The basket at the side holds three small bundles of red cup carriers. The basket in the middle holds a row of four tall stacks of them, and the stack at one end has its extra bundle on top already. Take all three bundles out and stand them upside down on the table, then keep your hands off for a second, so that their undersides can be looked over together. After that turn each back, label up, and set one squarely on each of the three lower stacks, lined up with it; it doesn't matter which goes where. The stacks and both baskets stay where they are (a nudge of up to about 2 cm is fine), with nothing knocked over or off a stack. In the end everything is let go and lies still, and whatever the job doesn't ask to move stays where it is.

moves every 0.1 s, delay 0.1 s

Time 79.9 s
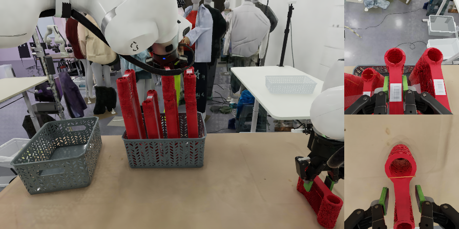C524 R594611360500600500600500494043e601490254 L494545434502571571600500497020e406505304

hold
hold
hold
hold
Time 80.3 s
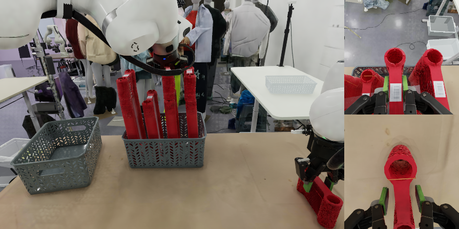C524 R594612360500600500600500495043e601490255 L494545434502570571600500497020e407505305

hold
hold
hold
R500499500501499500460 L500502500
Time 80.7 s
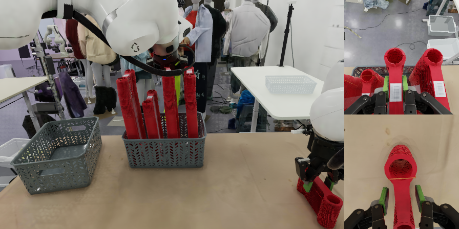C524 R594611360500600500600500495043e601490254 L494545434502570571600500497020e407505305

R500499500501499500460 L500504500
R500500500500500500460 L500505500
R501500500500500500469 L500504500
R500500501500500500478 L500504500
